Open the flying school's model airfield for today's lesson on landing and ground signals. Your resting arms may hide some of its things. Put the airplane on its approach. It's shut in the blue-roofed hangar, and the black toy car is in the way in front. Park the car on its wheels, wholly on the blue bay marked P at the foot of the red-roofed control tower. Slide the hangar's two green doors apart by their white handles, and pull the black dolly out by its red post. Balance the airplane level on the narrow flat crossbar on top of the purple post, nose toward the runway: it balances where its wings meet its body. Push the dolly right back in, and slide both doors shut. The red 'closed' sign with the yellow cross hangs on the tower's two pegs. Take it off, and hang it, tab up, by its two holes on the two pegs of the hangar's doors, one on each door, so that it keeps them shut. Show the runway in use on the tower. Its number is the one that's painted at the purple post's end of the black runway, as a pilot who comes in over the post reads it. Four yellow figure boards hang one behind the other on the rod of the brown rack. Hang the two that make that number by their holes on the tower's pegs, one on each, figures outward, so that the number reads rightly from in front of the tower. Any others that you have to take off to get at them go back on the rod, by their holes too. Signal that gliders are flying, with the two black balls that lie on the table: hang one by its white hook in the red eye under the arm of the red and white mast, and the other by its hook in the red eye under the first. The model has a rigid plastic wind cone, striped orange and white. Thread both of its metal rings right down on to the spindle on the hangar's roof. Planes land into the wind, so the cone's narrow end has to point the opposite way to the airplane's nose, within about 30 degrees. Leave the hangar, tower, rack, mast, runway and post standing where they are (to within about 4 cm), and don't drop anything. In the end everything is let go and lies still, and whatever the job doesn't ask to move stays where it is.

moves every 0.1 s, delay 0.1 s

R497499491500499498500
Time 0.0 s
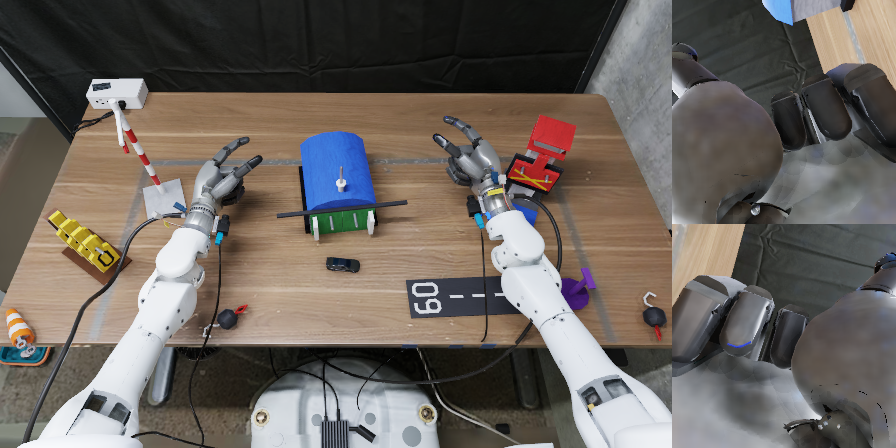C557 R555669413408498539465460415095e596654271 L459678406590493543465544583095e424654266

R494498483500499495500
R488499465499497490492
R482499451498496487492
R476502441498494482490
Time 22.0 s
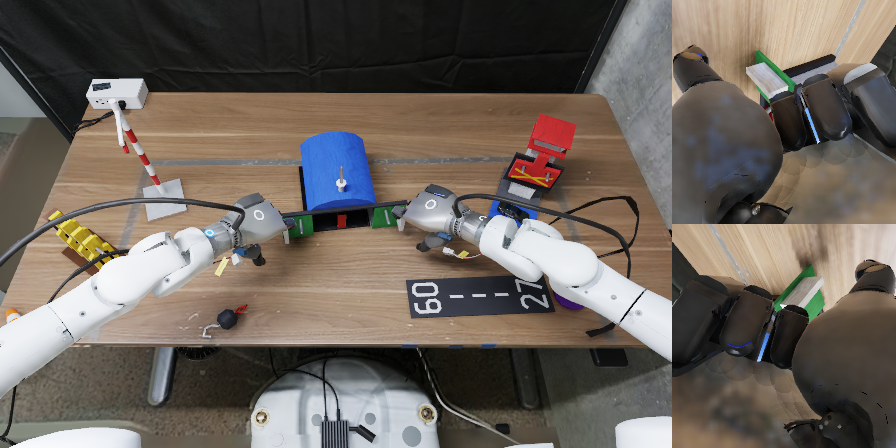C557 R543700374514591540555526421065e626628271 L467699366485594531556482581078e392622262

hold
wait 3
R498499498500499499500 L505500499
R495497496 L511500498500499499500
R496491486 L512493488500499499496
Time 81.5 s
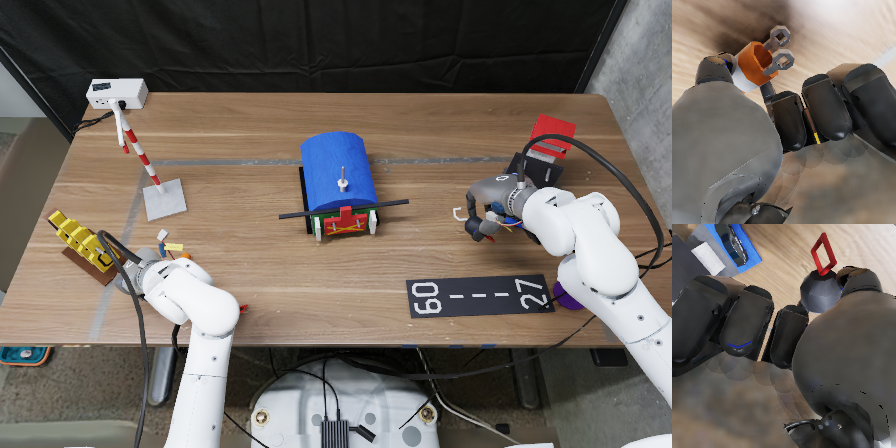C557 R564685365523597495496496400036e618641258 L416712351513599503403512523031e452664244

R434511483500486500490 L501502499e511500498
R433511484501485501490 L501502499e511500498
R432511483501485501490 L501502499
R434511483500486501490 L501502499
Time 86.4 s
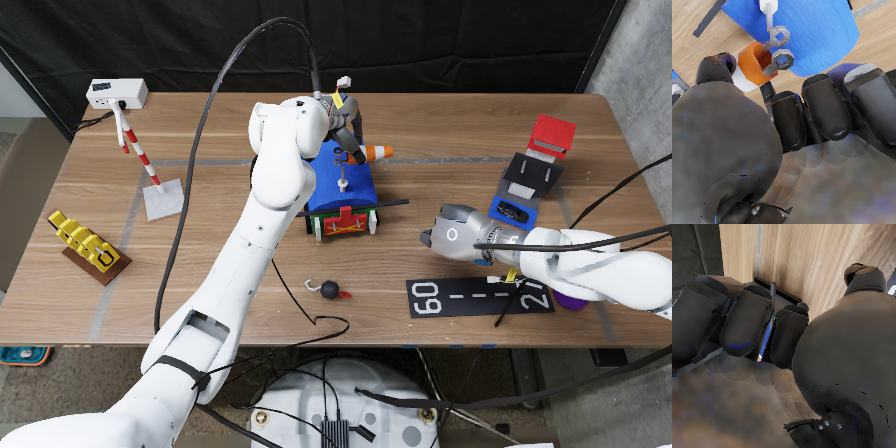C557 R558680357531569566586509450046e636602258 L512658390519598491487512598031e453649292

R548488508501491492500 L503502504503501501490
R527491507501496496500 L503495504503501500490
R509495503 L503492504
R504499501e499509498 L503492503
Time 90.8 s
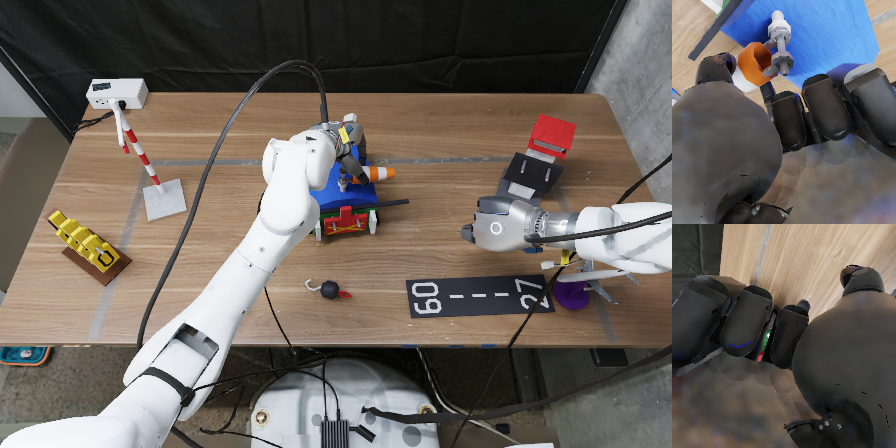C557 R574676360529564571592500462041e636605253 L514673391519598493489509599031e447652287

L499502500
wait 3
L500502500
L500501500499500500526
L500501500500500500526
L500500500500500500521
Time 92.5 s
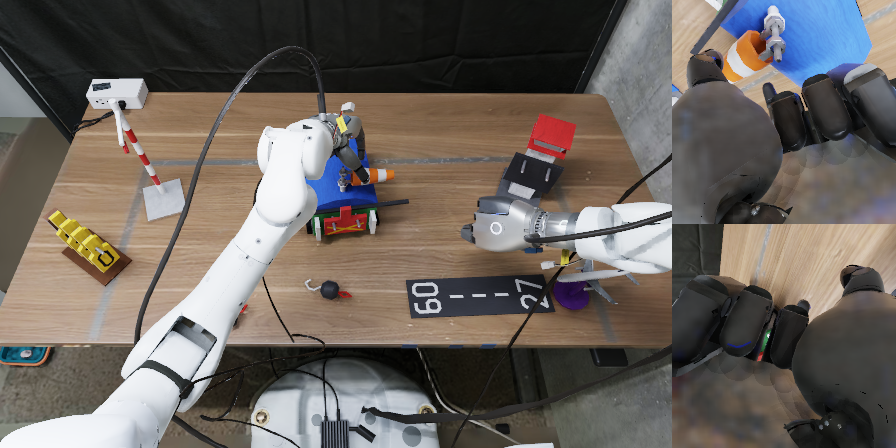C557 R574676360529564571592500462041e636605253 L512665390517598492489510599052e445649290

L463490494504497509500e471495500
L449502487504496513500e461496492
L441507482505495516500
L437509480505495517500
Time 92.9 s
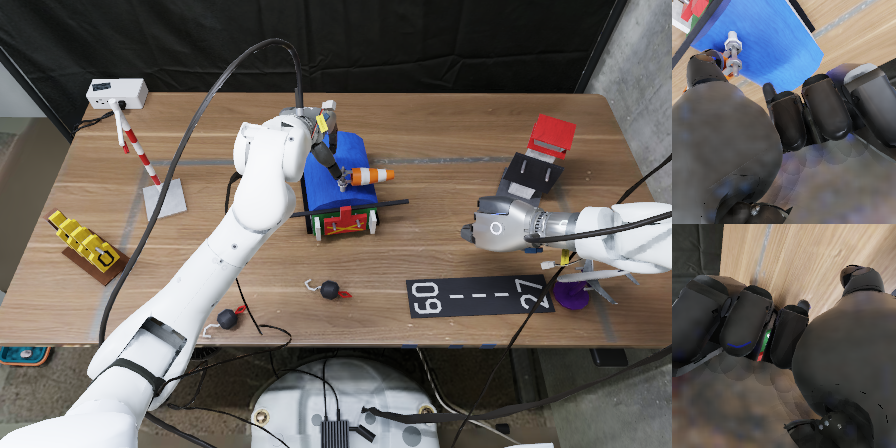C557 R574676360529564571592500462041e636605253 L496662387504600498483502599052e435648289

L438513477504496517500
L436512478504497517495
L435512478504498517495e452486471
L434511478503502518500e447478467
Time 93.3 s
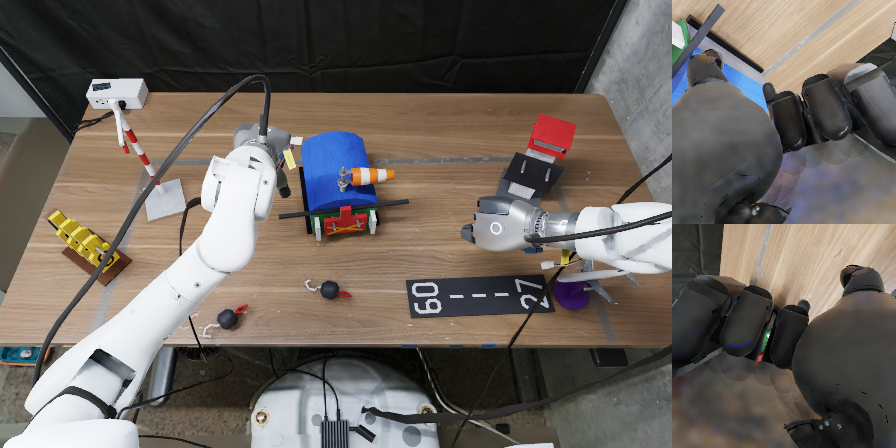C557 R574676360529564571592500462041e636605253 L471665379480598505478491597051e419646278

L434510478503505518500
L433510478502508517500
L433511478501509517500
L431511478500512518500
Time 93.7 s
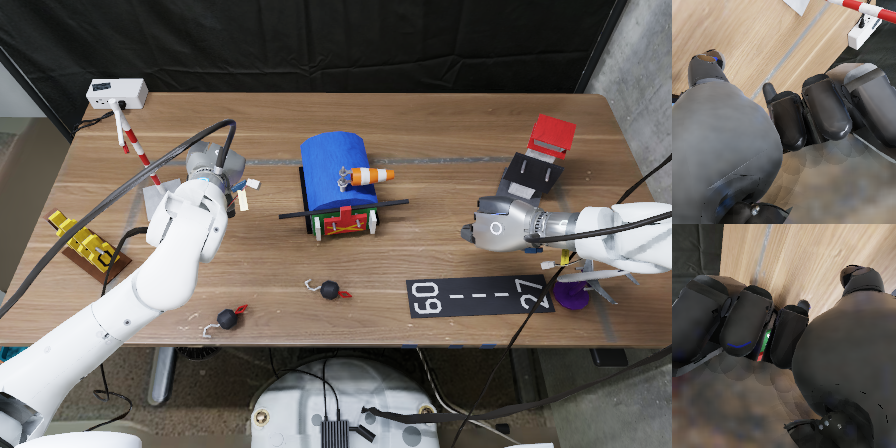C557 R574676360529564571592500462041e636605253 L446668371459591512490483598050e399633263

L432511477498515519500
L431511476497519520495
L433511476497522520495e497488432
L423516471495525521500e503509423
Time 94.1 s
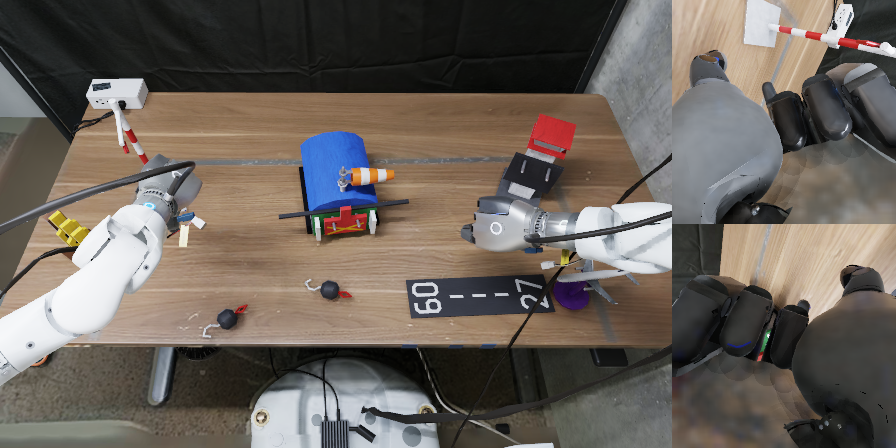C557 R574676360529564571592500462041e636605253 L425670365443579525518482597044e387608244

L405517465494525522500e505505426
L405517464494520520500e504497443
L420514469494514516500e503492464
L453508481496508509500
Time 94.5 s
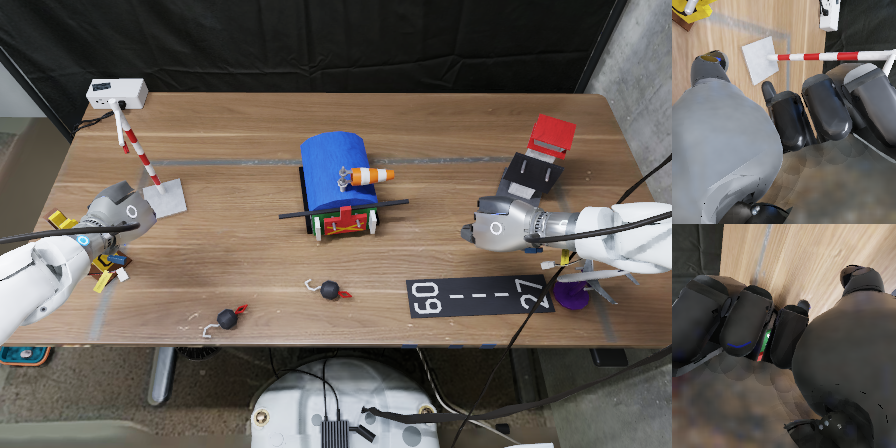C557 R574676360529564571592500462041e636605253 L396675355435565539548496587044e388610227

L476503491498506505500
L489502495499503503500
L495502498
hold
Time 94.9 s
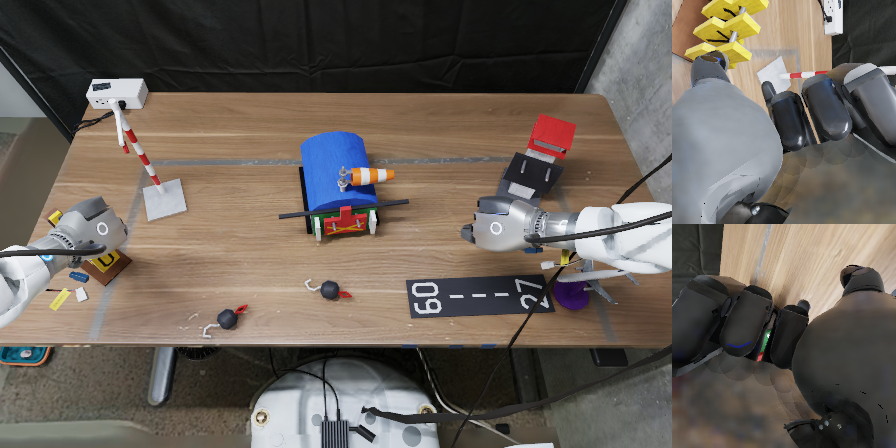C557 R574676360529564571592500462041e636605253 L390675353434562541553500585044e389608223

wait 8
L497505501
L494511502
L490515505
L488515509500500499500
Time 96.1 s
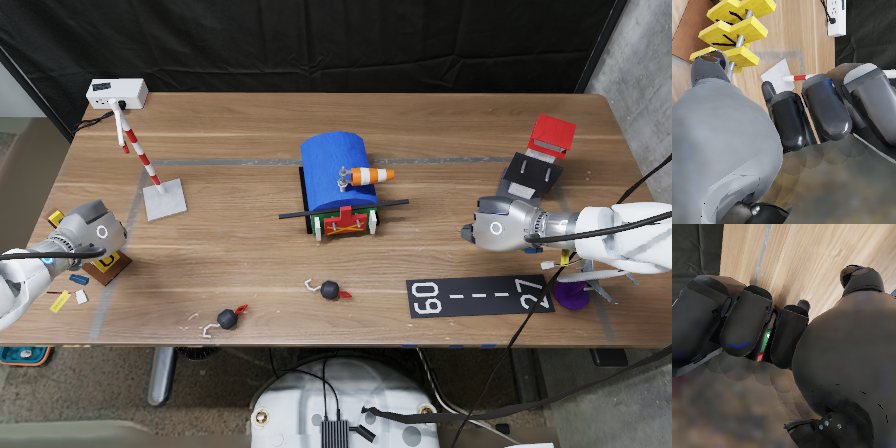C557 R574676360529564571592500462041e636605253 L388678353433562541553500585044e388608224

L489510509
L492507507
L496502504500500500460
L499500502500500500460
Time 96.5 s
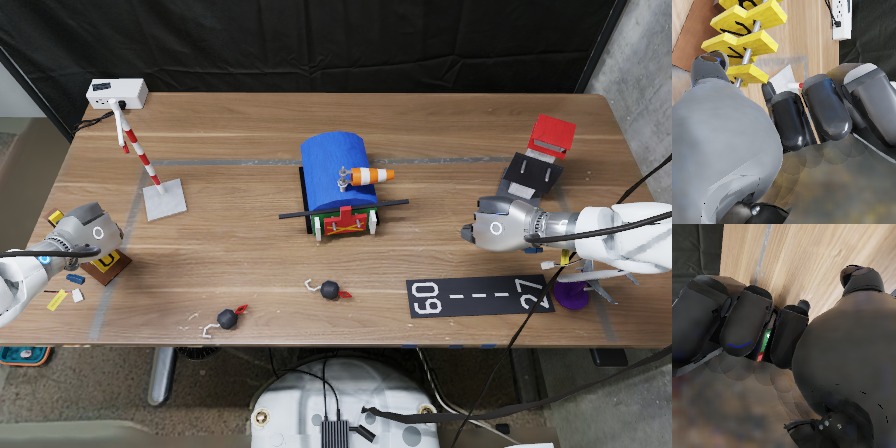C557 R574676360529564571592500462041e636605253 L384683355434563541552500585031e388608227

L501498502500500500485
L501498502500500500486
L501498502501500499486
hold
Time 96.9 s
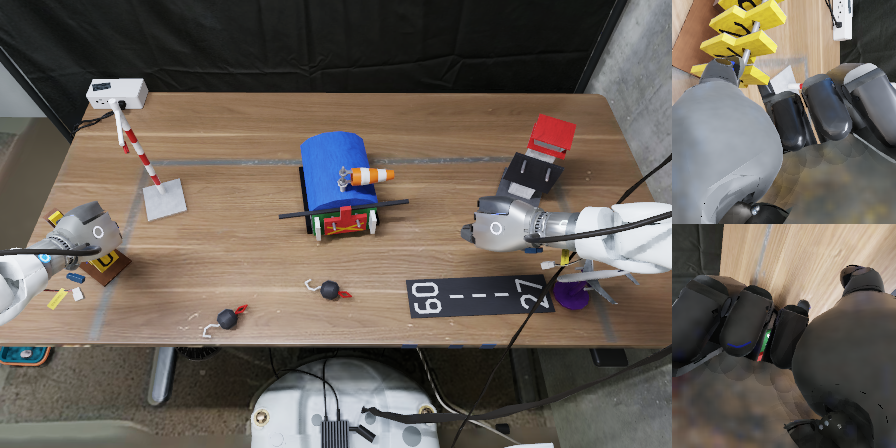C557 R574676360529564571592500462041e636605253 L384683355434563541552500585018e388608228

hold
hold
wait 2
L502500498500501498490
L504500495499501496490
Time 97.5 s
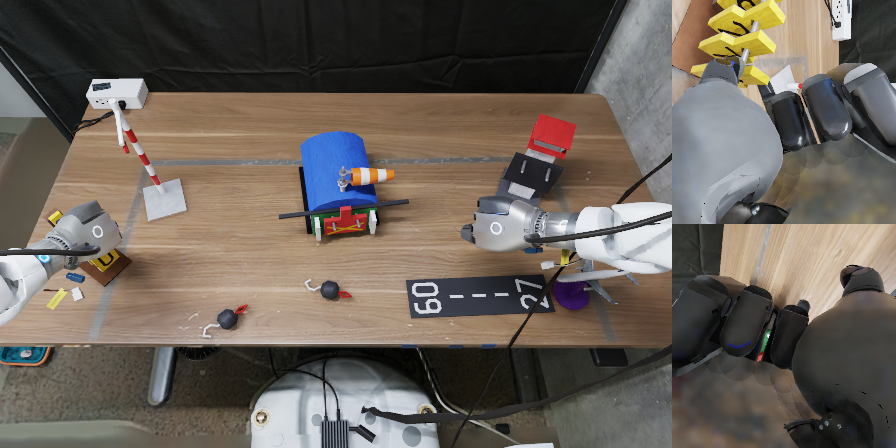C557 R574676360529564571592500462041e636605253 L385683355434563541553499585018e388608228

L504500494496500493490
L503500495493500491490
L504498496495500494490
L506496495498500498490
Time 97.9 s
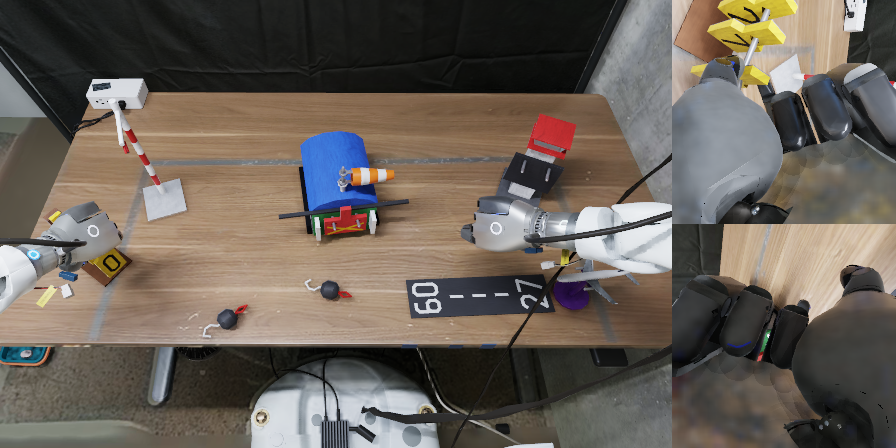C557 R574676360529564571592500462041e636605253 L387683353442572537553499585018e387607228

L512497491
L515497488
L516498487e504508488
L514498488e504508489
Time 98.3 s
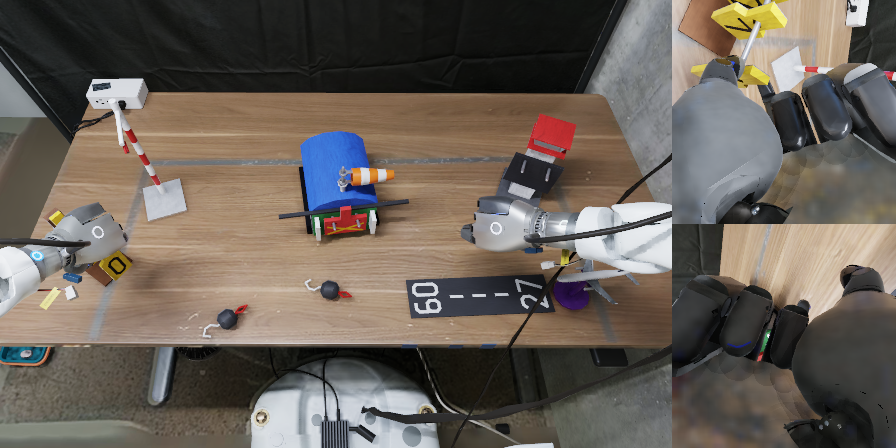C557 R574676360529564571592500462041e636605253 L391681350442573537553499585018e388608226

L508499494
L503498499
hold
hold
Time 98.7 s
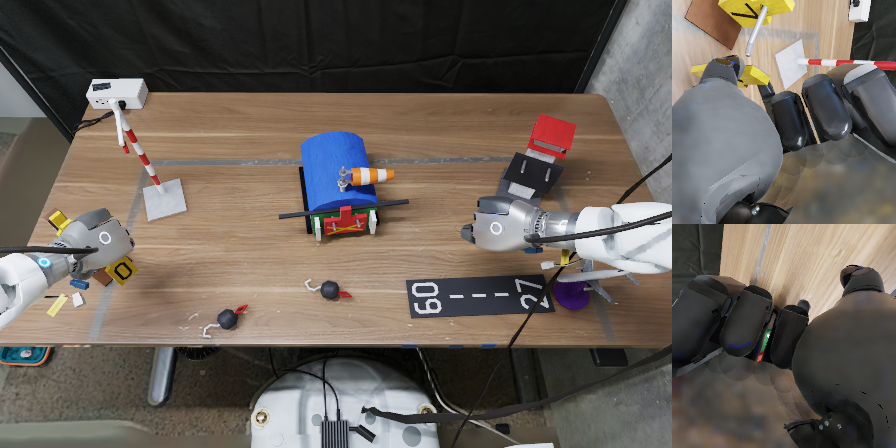C557 R574676360529564571592500462041e636605253 L394681348443573537553499585018e389610224

L502502508500501501490
L506504516501501502490
L513508533503502504490
L518512544504503506490
L520512547504503507490
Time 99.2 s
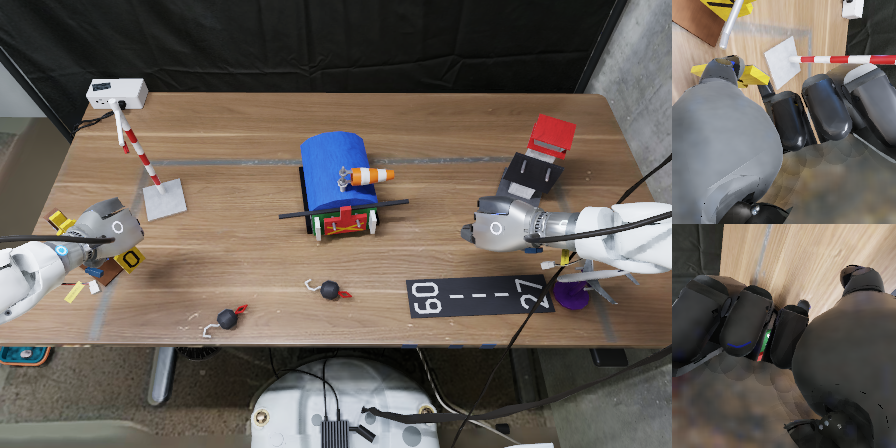C557 R574676360529564571592500462041e636605253 L397683358441570540554498584018e387608232

L519512544503503506490e499494549
L513515532502503505490e502507535
L509514525502502503490
L504516516
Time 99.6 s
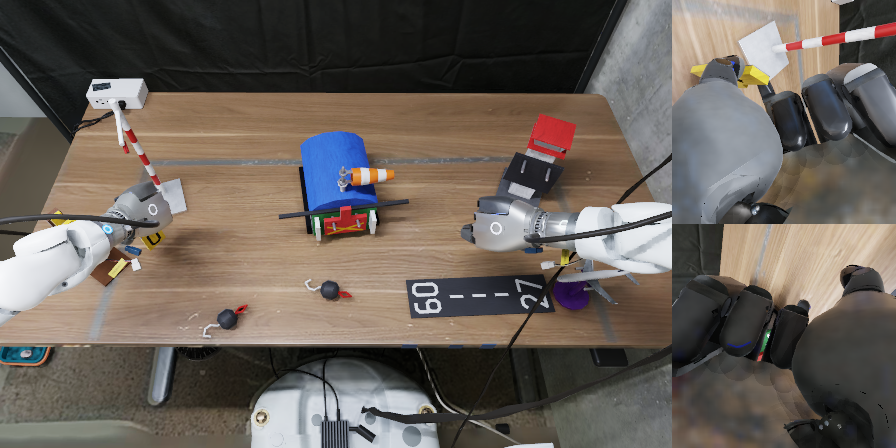C557 R574676360529564571592500462041e636605253 L403689372437564544557499582018e387608247

L502519508e507531501
L501516502e508529495
L502511500
L500502502
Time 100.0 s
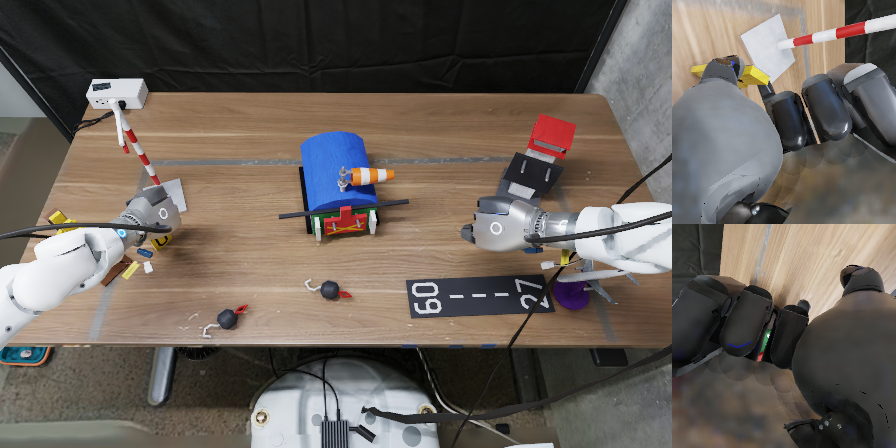C557 R574676360529564571592500462041e636605253 L404696375437563545558499582018e389617249

hold
hold
hold
L500501499500500500524
L500501500500500500524
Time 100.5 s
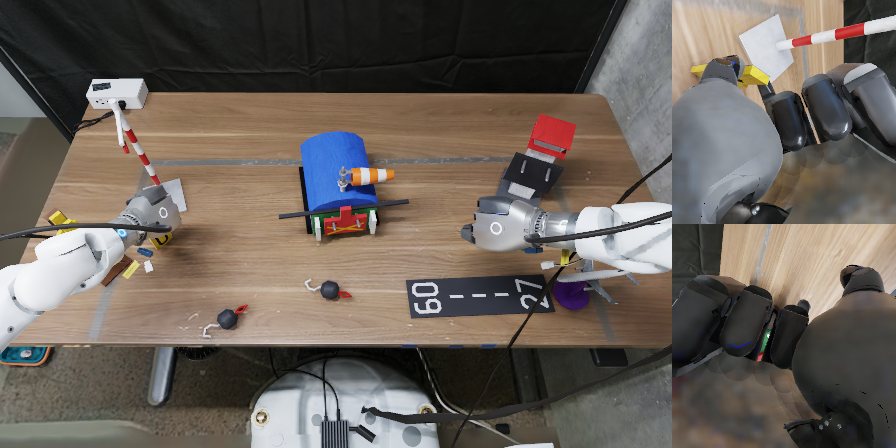C557 R574676360529564571592500462041e636605253 L404696375437563545557499582018e389618249

L500501500500500500517
hold
hold
hold
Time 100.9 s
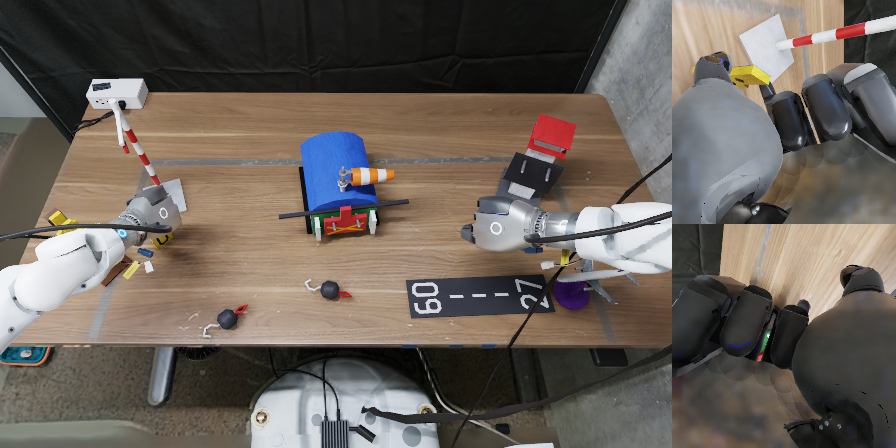C557 R574676360529564571592500462041e636605253 L404696375437563545557499582036e389617248

hold
L506493495
L512487490
L514479485
L511477482e499500480
L494471482499499500500e500502475
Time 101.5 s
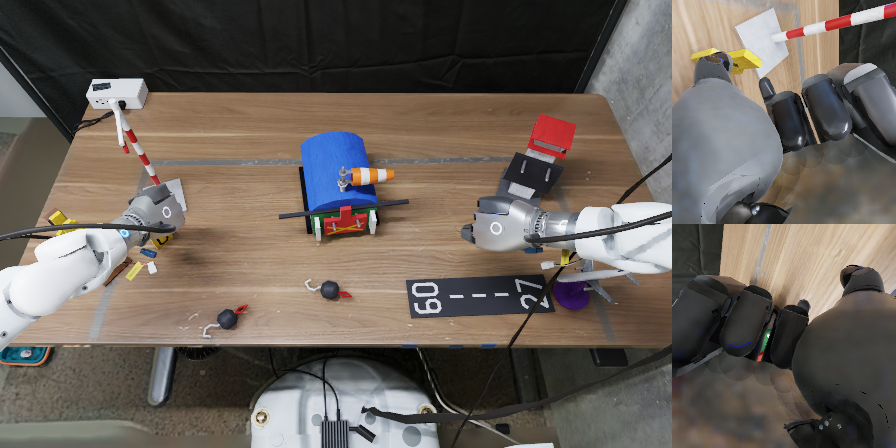C557 R574676360529564571592500462041e636605253 L408690372437563545558498582036e388614245

L478467482499498499500
L463464483499497499500
L460468480498497498500
L455483479499496499500
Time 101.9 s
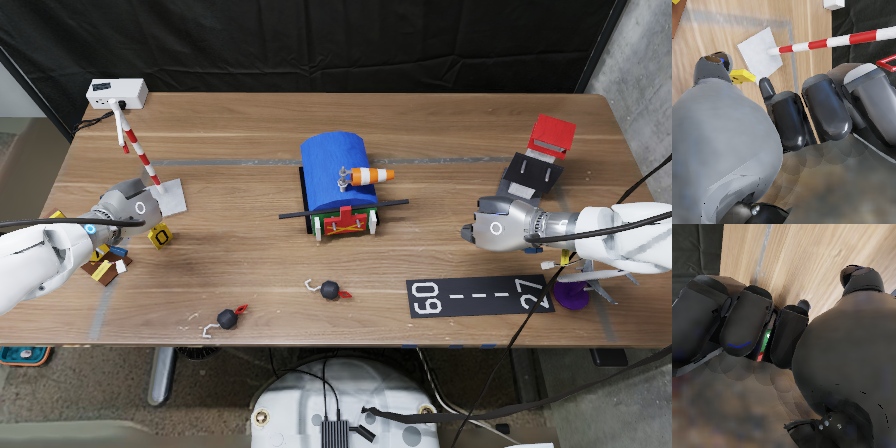C557 R574676360529564571592500462041e636605253 L398676363438566543556499583036e388614235

L454495479499496499500
L465504481498497499500
L476503487
L489501494
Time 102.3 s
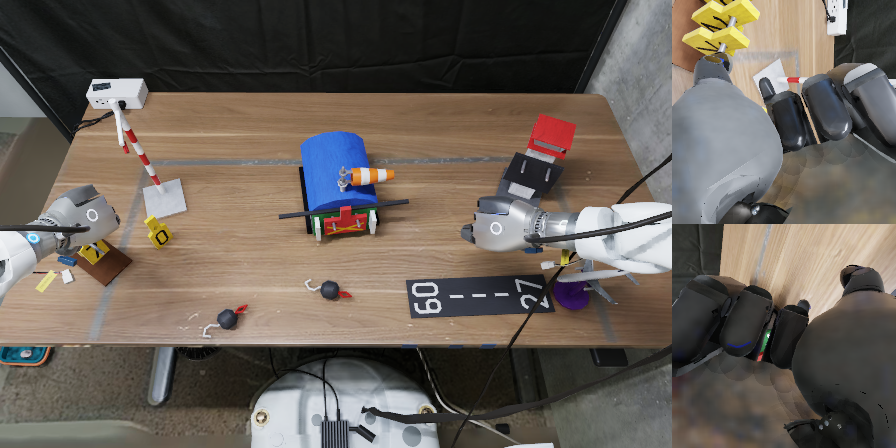C557 R574676360529564571592500462041e636605253 L386675357437566540553499585036e389614229

L495501497
hold
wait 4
L496505503
L493509506
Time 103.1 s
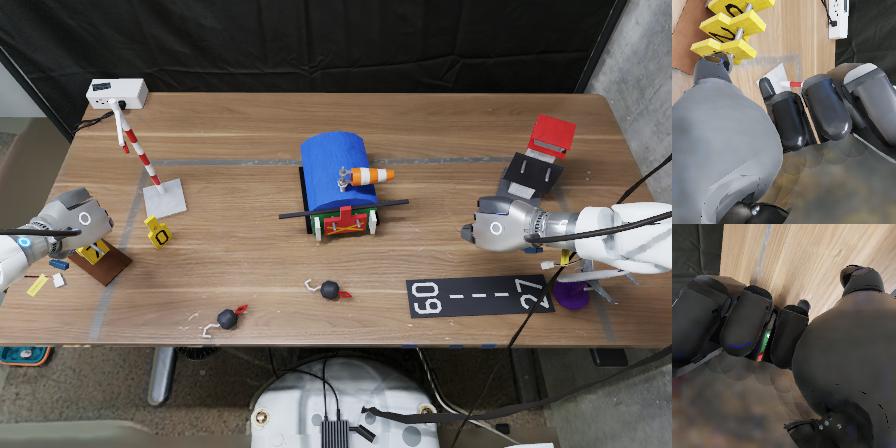C557 R574676360529564571592500462041e636605253 L384675356437567540553500585036e389614229

L489514509
L487515511500499500500
L489513509
L492509507
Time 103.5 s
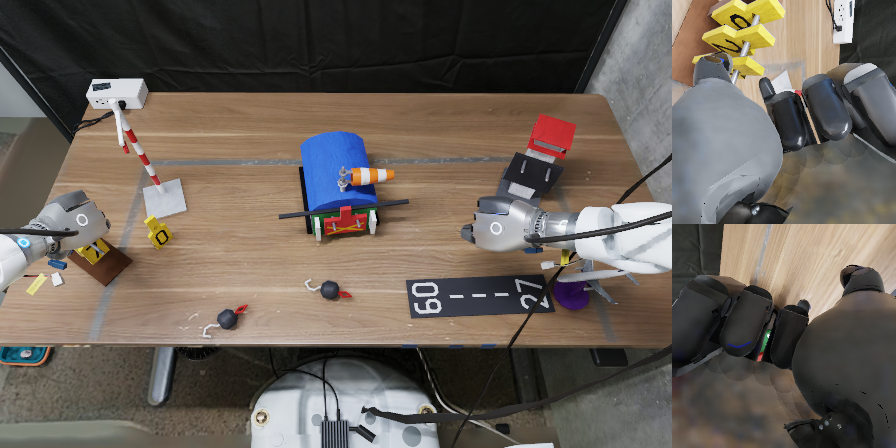C557 R574676360529564571592500462041e636605253 L379682359437567538552500586036e388613232

L496504505500500500463
L499501503500500500463
L501499502500500500485
L501498502500500500485
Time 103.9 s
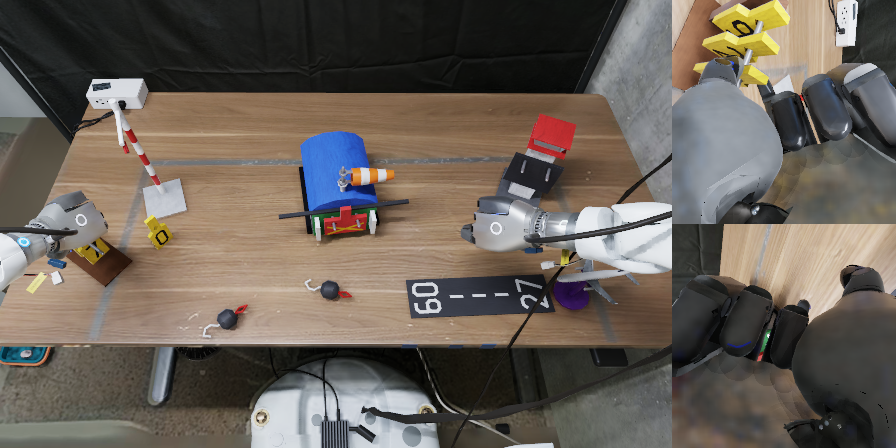C557 R574676360529564571592500462041e636605253 L378683360437567538552500586018e388613234

L500498502500500500485
hold
hold
hold
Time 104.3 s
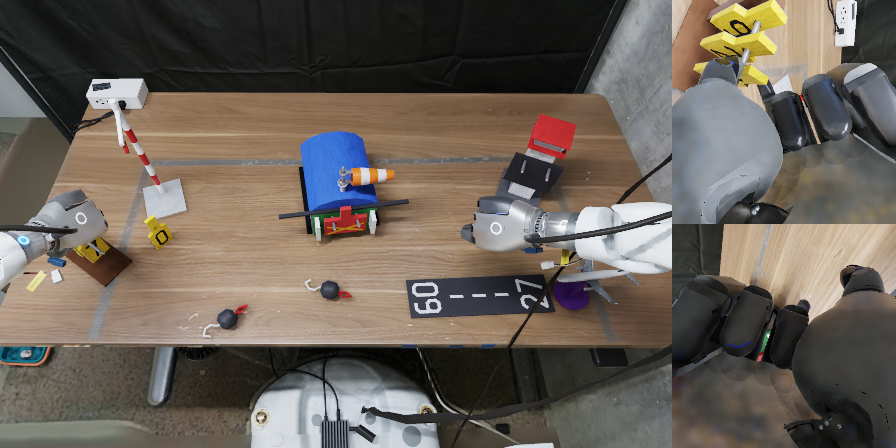C557 R574676360529564571592500462041e636605253 L378682360437567538552500585018e388613233

hold
L504500496
L508500493499500502490
L514501489
L517500487
L515501487499500499490
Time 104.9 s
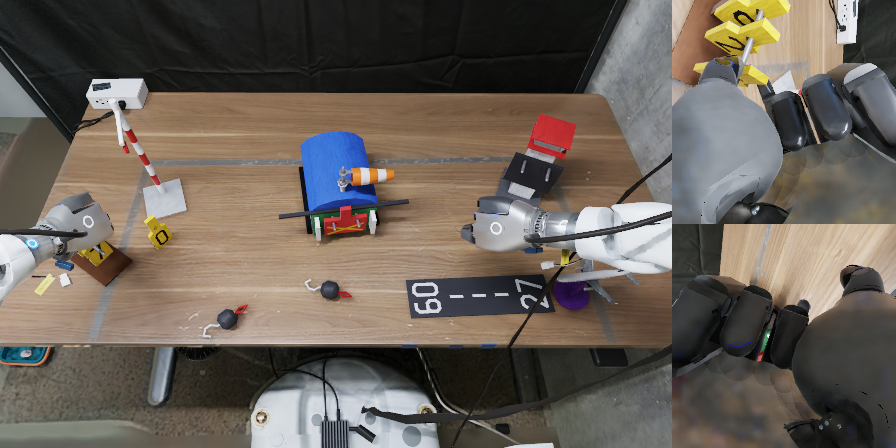C557 R574676360529564571592500462041e636605253 L382682357435566538552502586018e389614231

L513501489499500498490
L509500493496500494490
L506500494493500490490
L504497496495500493490
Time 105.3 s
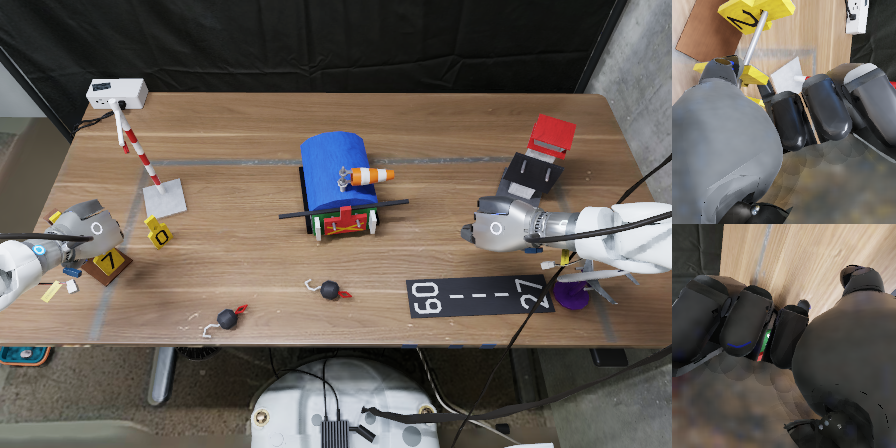C557 R574676360529564571592500462041e636605253 L387683353442574534552502585018e389614230

L505496495497500497490
L511496492
L514496490
L516498488
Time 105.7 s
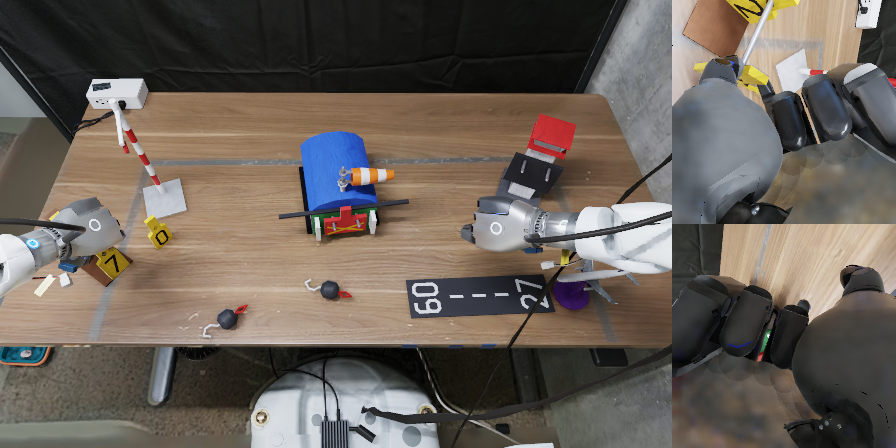C557 R574676360529564571592500462041e636605253 L390681352443576532552503585018e389613230

L515498488
L509499493
L503500497
hold
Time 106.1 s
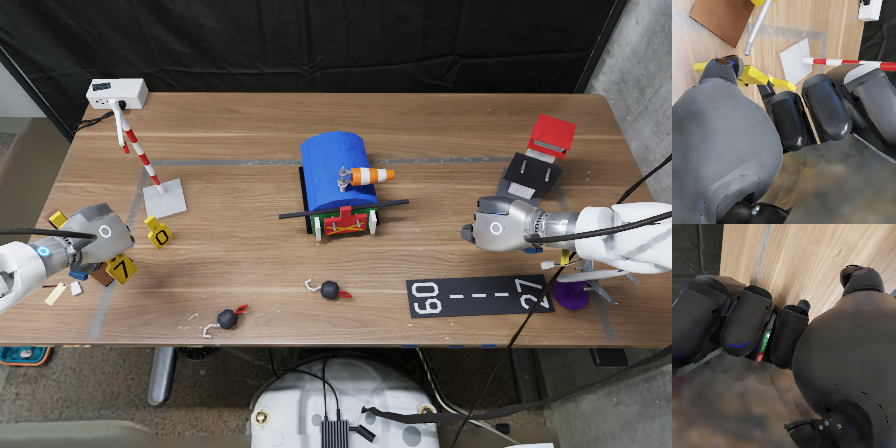C557 R574676360529564571592500462041e636605253 L395681349444576532552503585018e390615227

hold
L508501501501502500490
L516502504501505500490
L535504508502511501490
L547504513503515502490
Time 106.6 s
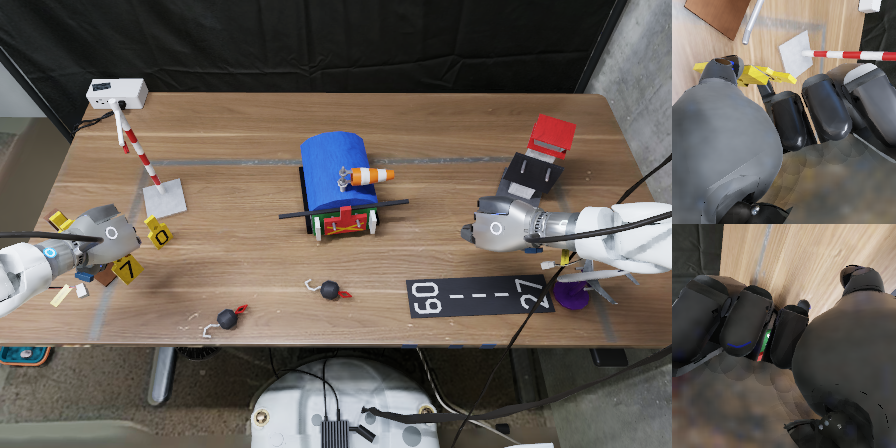C557 R574676360529564571592500462041e636605253 L400682350445575537558502582018e389614229

L560505516503518502490
L563506517503519502490
L565505518503520502490
L564506518503520502490e499496539
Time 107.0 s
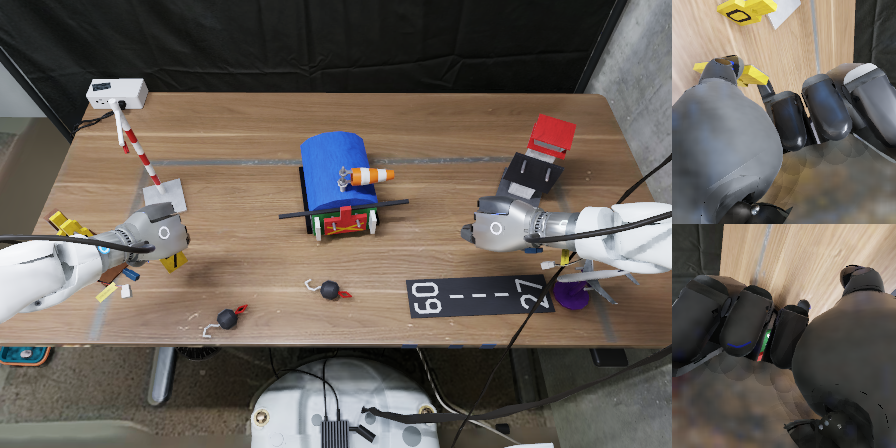C557 R574676360529564571592500462041e636605253 L421683356453572551574501567018e388612237

L563505518503520503490e502503541
L565503519504520502490
L557499519504518502490
L550499518504515502490
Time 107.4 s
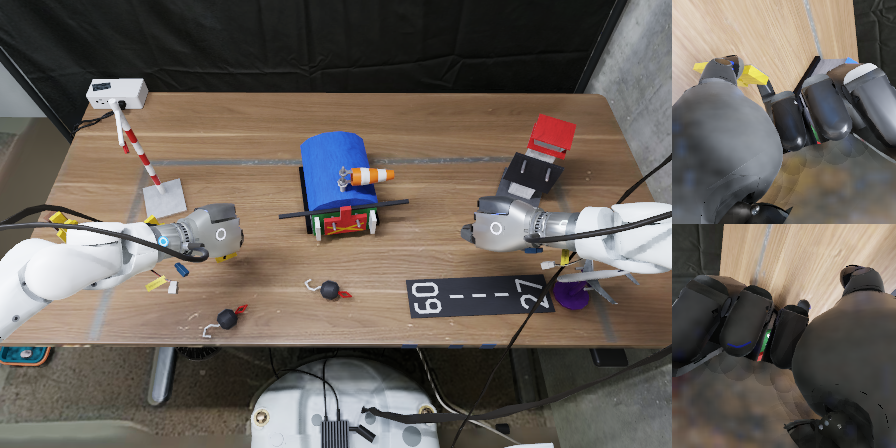C557 R574676360529564571592500462041e636605253 L445687363466569564589502545018e388613252

L538501515503511500490e514531521
L528506510502507499490e513525514
L513515506501503499490
L506521502
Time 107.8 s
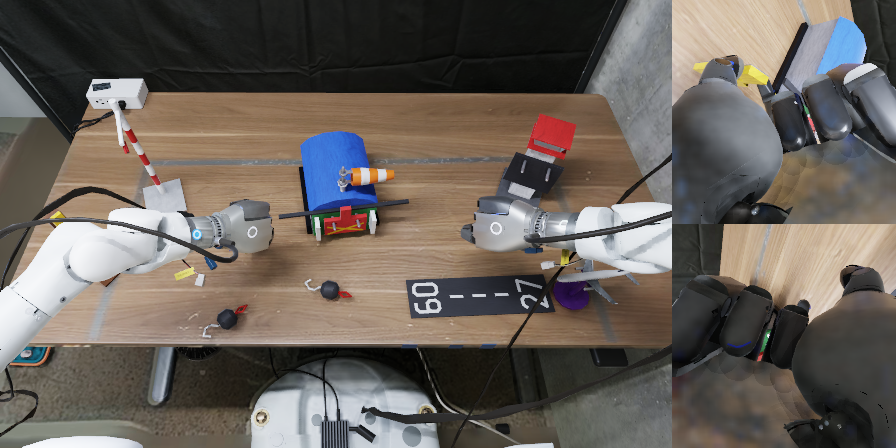C557 R574676360529564571592500462041e636605253 L458690368474566570595502532018e392623260

L501518500
L502511499
L501505500
L501503499
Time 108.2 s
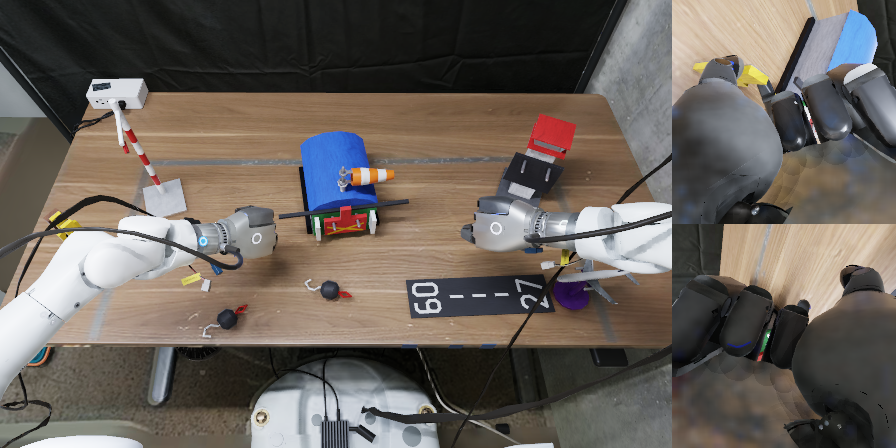C557 R574676360529564571592500462041e636605253 L458695368475566571595502532018e394626260

hold
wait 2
R490501500500498500500 L501501499500500500523
R480502501500496500500 L501501499500500500523
R460504501500493500500 L500500500500500500517
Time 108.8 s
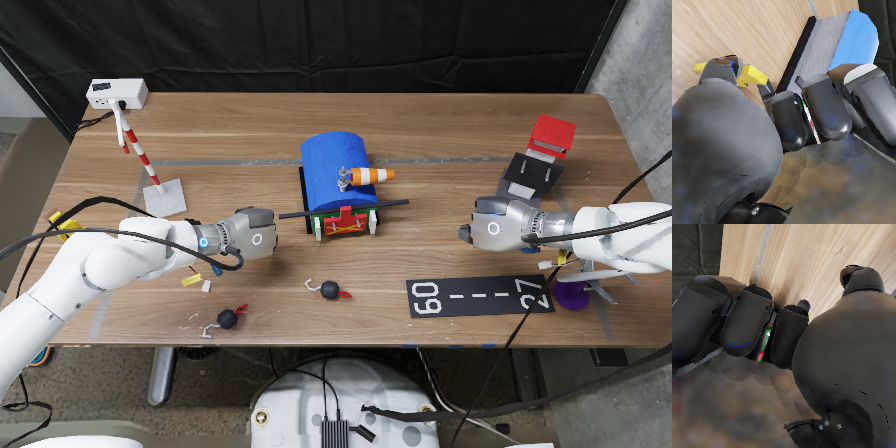C557 R572676360528564571593500463041e636605255 L459696368475566571595502532026e394626260

R446506501501491499500e497510533 L500500500
R437507501501489499500e487551532
R425503506502487501500
R415498508502485502500 L502494493
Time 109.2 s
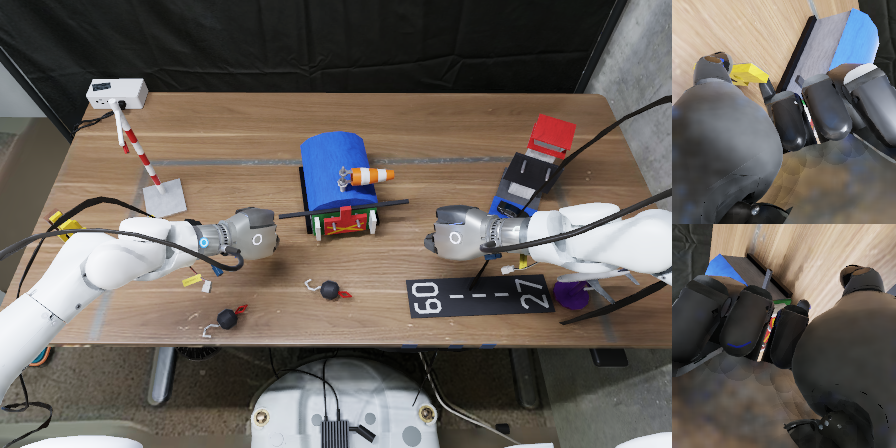C557 R549682359519564574597499476041e631613267 L459696368475566571595502532036e393625260

R421497508502486502500 L504487487
R427501507502488502500 L502481482
R430504505501489501500e457534539 L498479481500499501500
R429506502501488500500 L483481487500495501500
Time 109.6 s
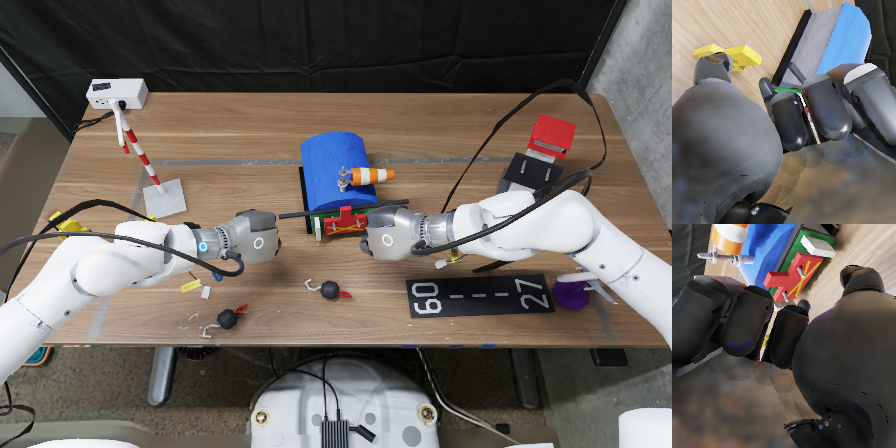C557 R520683360505563577600501493041e616632283 L460689362475566570595502533036e391621256

R429505503501488501500 L470483494500493500500
R430506502500488501500 L452483500500489500500e494487473
R430507502500488500500 L442482500500487500500e497498468
R430507502501488500500 L436482500500485500500
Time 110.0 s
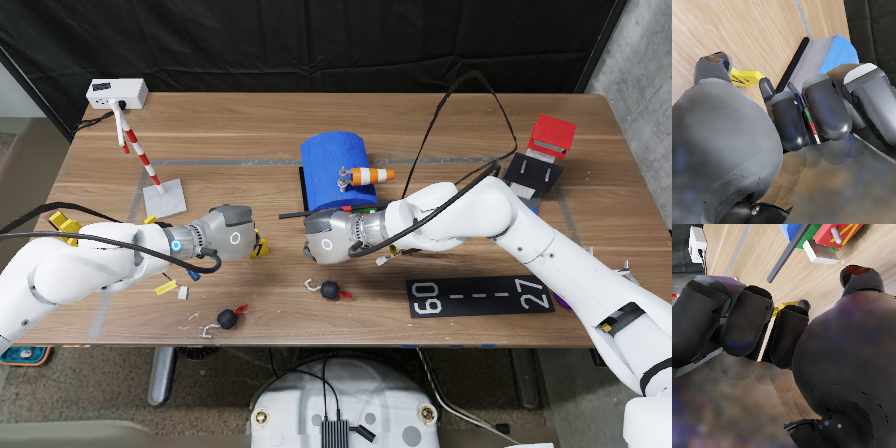C557 R495685360493562578600501507041e600638295 L448682360467566568590501543036e388615249

R431507502501488500500 L435482500499484500500
R440506502500490500500 L434485500500484500500
R448505502500492500500 L433487502501485500500e503509478
R464504503500494499500 L433493501501485500500
